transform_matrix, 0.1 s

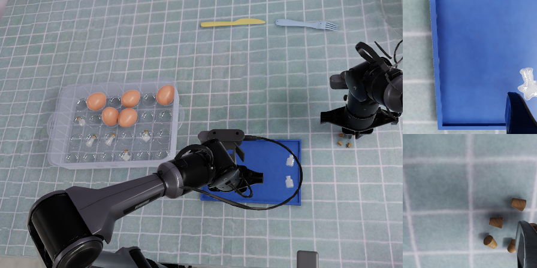R 319 -132 26, -2 -1 -100, -5 -100 1, 7. L 204 129 41, 13 1 -99, -4 -100 -2, 27. Camera -30 7 863, 38 21 -90, 6 -98 -21
right matrix: 0.998 -0.049 -0.024 0.319 -0.050 -0.999 -0.012 -0.132 -0.024 0.013 -1.000 0.026; gripper: 0.007
left matrix: 0.991 -0.040 0.130 0.204 -0.042 -0.999 0.010 0.129 0.130 -0.015 -0.991 0.041; gripper: 0.027

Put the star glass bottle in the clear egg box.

right matrix: 1.000 0.005 -0.024 0.319 0.005 -1.000 -0.014 -0.134 -0.024 0.013 -1.000 0.026; gripper: 0.003
left matrix: 0.991 -0.040 0.130 0.204 -0.042 -0.999 0.010 0.128 0.130 -0.015 -0.991 0.039
